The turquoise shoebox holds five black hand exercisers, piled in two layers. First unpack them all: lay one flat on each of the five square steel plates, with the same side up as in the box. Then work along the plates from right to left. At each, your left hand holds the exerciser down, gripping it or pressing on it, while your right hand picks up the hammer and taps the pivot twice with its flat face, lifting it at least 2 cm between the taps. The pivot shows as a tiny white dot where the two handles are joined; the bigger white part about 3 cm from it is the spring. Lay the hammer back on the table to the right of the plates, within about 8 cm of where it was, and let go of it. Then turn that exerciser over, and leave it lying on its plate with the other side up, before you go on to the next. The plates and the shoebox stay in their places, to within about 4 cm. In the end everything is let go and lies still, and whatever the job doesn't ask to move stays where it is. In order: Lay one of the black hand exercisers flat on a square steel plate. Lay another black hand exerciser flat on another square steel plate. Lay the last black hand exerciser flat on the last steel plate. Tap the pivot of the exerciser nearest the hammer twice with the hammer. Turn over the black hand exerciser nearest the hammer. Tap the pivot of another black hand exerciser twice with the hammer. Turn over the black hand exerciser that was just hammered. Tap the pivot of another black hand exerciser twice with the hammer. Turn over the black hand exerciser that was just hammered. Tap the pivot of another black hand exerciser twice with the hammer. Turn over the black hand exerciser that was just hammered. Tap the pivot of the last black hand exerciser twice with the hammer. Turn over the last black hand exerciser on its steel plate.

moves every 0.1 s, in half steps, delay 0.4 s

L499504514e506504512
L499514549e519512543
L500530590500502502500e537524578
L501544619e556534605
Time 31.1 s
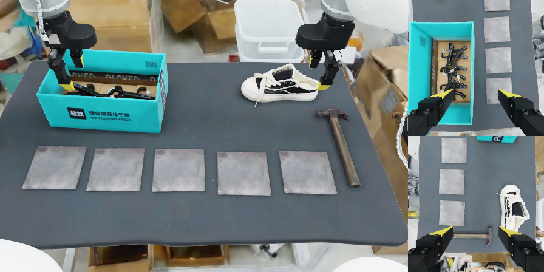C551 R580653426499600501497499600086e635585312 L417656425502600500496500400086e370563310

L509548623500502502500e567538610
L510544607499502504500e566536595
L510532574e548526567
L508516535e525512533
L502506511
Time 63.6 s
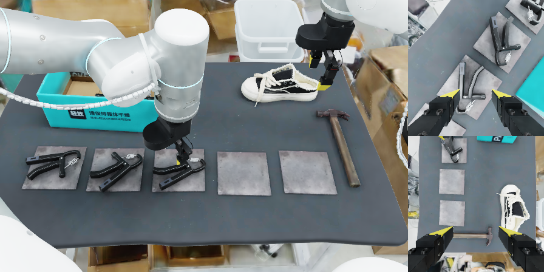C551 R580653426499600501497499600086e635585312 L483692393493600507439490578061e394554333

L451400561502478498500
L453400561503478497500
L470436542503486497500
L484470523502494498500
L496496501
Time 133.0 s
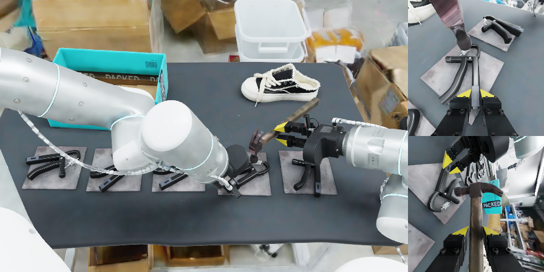C551 R556685407425542551471410532027e645600295 L525710376537590524555500416016e403573349

R501536494490498510490
R501536494490498510490
R502530498493500503490
R502528500507500489490
R500522500519500480490
R498508500516500485490
R500498500507502495490
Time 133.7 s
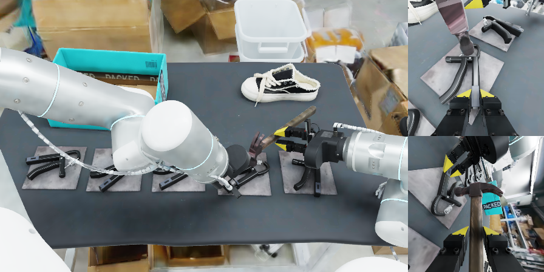C551 R556690405422539549478410537027e643603299 L525710376537590524555500416016e403573349

R500502502
R500466500489500512490
R500426500478500524490
R498448502487496513490
R492492498
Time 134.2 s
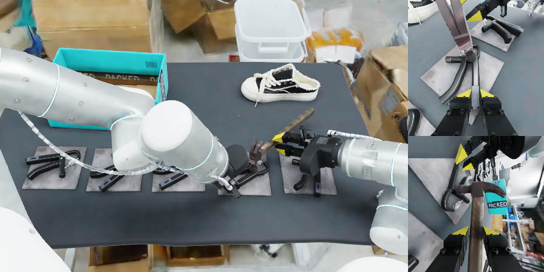C551 R556694405426542552469409529027e645606293 L525710376537590524555500416016e403573349

R492508498
hold
hold
hold
R500512500
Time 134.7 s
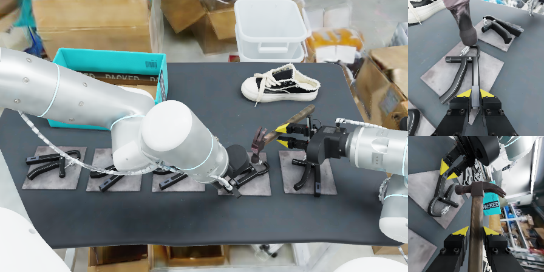C551 R556685405422539548478410537027e643598301 L525710376537590524555500416016e403573349

R500524502
R502532502
R502532502
R503526503
R503526503511500486490
R503528503522500474490
R500510500515502487490
